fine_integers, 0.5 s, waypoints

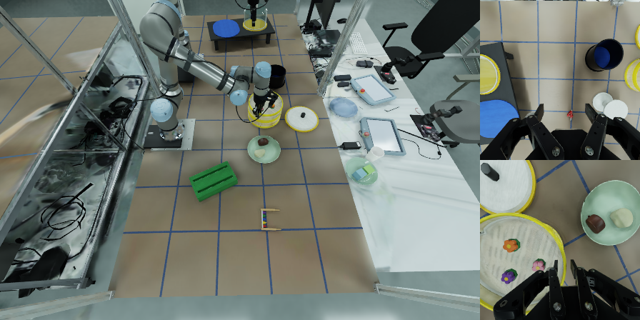R 540 -306 118, 1 0 -100, -49 -87 0, 33. L 524 314 331, 3 2 -100, 4 -100 -2, 88. Camera 424 -1125 998, 0 49 -87, 100 -1 -1
54026,-30586,11802,-30347,8021,-78,3255,52437,31368,33097,-31173,-545,-401,8780

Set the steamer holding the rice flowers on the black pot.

53981,-30607,10886,-30368,8027,70,0,52437,31368,33097,-31173,-545,-401,8780
